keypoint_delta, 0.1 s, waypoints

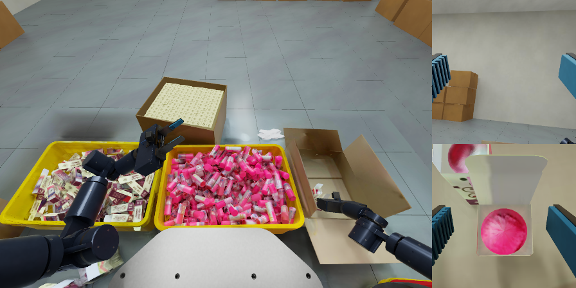R 534 886 342, 5 85 53, 99 0 -10, 59. L -110 420 379, 82 -55 16, 14 -8 -99, 70. Base. Camera 989, 0 79 62, 100 0 0

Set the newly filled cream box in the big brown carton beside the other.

R499481500507500500498500499 L499499500500502503503501494 B500500501
